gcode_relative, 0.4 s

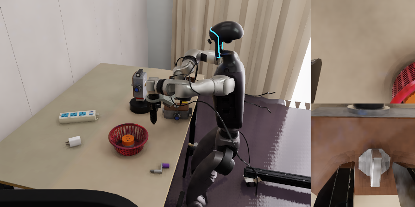R 232 14 73, -1 0 -100, 96 29 -1, 30. L 277 204 97, -1 -1 -100, -30 96 0, 81. Camera -97 1120 756, 32 -80 -51, -93 -37 0

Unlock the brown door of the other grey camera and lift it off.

T1 G91 G1 X-0.1 Y-0.4 Z0.1 A0.0 B0.0 C0.0 S29.7
T2 G91 G1 X0.0 Y0.0 Z0.0 A0.0 B0.0 C0.0 S81.8
